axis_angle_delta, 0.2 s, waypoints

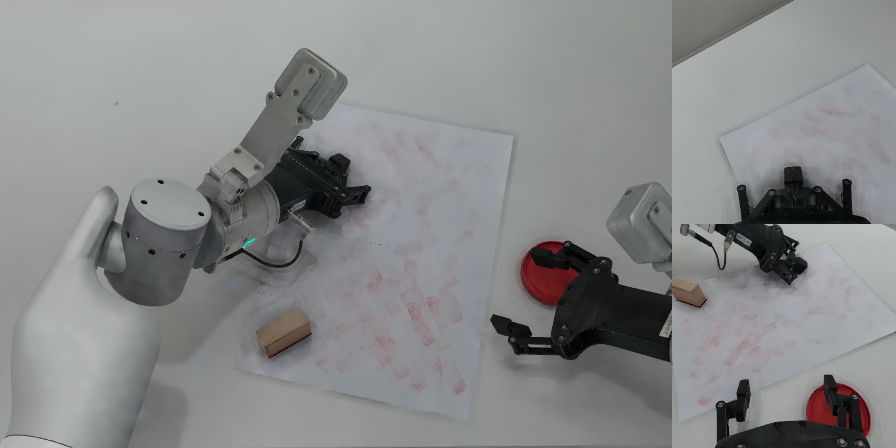R 547 -105 46, 45 72 -53, 84 -53 -1, 69. L 693 63 11, 63 -52 -58, -64 -77 0, 0. Camera 271 59 722, 45 1 -89, 1 -100 0

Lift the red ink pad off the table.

right position: 1.9 -5.5 -0.5; rotation: -0.30 -0.12 0.95 3.6; gripper: 7.0
left position: -0.1 0.1 -0.3; rotation: 0.50 0.86 0.14 0.6
